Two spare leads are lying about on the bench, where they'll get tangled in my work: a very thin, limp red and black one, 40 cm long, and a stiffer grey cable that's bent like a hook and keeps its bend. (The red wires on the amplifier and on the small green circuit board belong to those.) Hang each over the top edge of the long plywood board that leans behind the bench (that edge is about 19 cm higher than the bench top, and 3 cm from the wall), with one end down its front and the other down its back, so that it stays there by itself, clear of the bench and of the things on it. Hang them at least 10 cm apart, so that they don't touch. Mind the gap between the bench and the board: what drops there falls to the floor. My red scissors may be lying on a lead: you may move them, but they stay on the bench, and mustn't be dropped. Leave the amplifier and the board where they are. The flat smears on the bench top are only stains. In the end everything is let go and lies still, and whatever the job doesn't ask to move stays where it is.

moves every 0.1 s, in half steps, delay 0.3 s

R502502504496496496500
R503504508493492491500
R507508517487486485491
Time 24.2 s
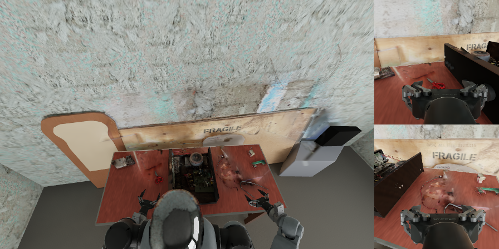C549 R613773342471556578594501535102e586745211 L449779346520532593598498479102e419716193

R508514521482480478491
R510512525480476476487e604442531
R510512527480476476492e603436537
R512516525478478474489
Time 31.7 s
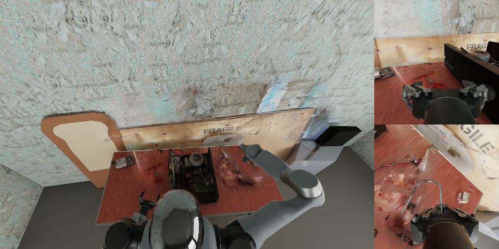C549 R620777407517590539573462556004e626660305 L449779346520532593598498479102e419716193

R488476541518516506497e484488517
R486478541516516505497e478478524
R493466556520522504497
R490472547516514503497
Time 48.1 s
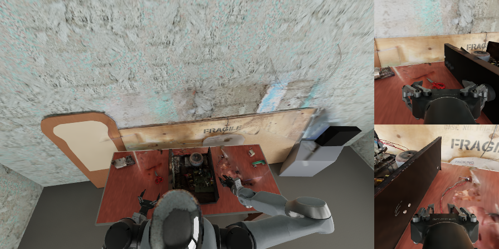C549 R572797379469564571592500540035e638680286 L449779346520532593598498479102e419716193

R502506504
hold
hold
hold
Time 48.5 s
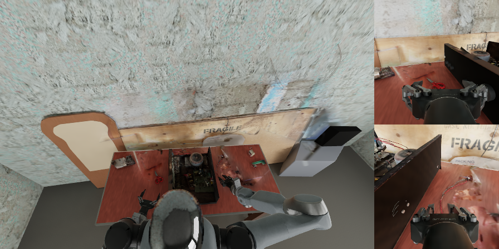C549 R572799379469564571592500540035e637680289 L449779346520532593598498479102e419716193

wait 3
R497510506
R497520510
R495530514
R495538516498500500500
R495534514
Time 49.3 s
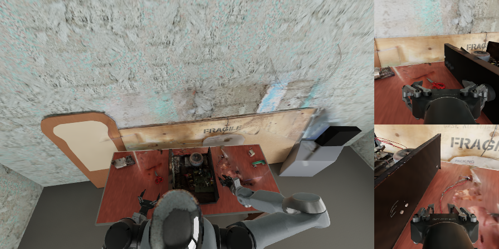C549 R571800380470564571592500539035e636681291 L449779346520532593598498479102e419716193

R497528508
R500520504
R500514500
R500506500500500500465
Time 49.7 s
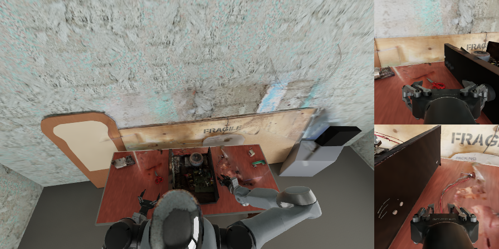C549 R570806383470564570592500539035e634683299 L449779346520532593598498479102e419716193

R500502500500500500465e495494512
R500502498498500500477e495494512
hold
hold
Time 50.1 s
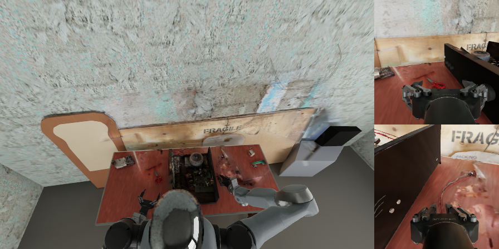C549 R570809384470564570592501539014e633684301 L449779346520532593598498479102e419716193

hold
hold
R498488500
R498476500
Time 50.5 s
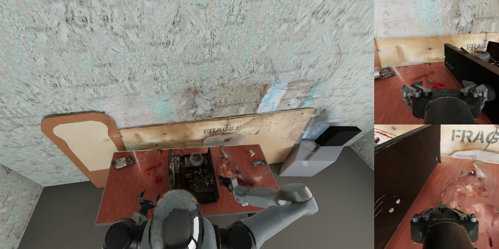C549 R570809384470565570592500539001e632683302 L449779346520532593598498479102e419716193

R498442500
R500416500
R496436504
R496474504
hold
